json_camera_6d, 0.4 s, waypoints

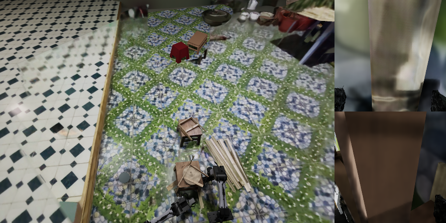R 323 768 1682, -77 52 38, 62 45 65, 94. L 168 984 1606, -1 60 80, 90 -34 27, 81. Camera 1897, 0 -59 -81
{"right": {"position": [0.323, 0.768, 1.682], "rotation": [-0.168, -0.729, 0.663, 0.619, 0.446, 0.647], "gripper": 0.094}, "left": {"position": [0.168, 0.984, 1.606], "rotation": [-0.433, -0.724, 0.537, 0.901, -0.342, 0.266], "gripper": 0.081}}

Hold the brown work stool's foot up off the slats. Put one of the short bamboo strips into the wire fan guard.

{"right": {"position": [0.323, 0.764, 1.690], "rotation": [-0.161, -0.758, 0.632, 0.620, 0.421, 0.662], "gripper": 0.057}, "left": {"position": [0.174, 0.987, 1.616], "rotation": [-0.419, -0.728, 0.542, 0.908, -0.343, 0.240], "gripper": 0.080}}
